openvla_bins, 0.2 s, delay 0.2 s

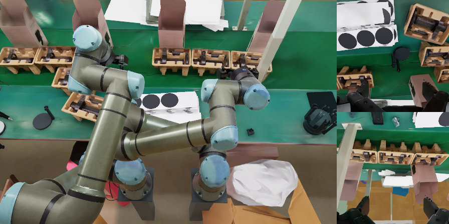R 262 -179 1032, 0 -45 89, -100 0 0, 87. L -229 -199 1036, 1 3 100, -100 -8 1, 88. Camera 1218, -1 -52 -85

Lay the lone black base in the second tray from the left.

144 141 119 128 128 128 255 113 133 130 125 129 158 133
